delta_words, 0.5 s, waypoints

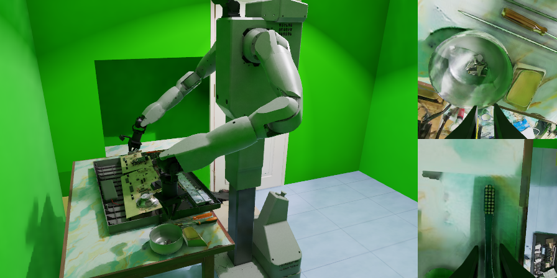R -500 772 1846, -35 93 -16, -41 0 91, 21. L -143 664 992, -1 100 0, 77 0 64, 16. Base. Camera 791, 0 34 94, 100 0 0

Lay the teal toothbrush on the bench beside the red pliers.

R right 2 up 42 near 6 tipright 1 close 1 L right 0 tipaway 0 open 1 B500500500
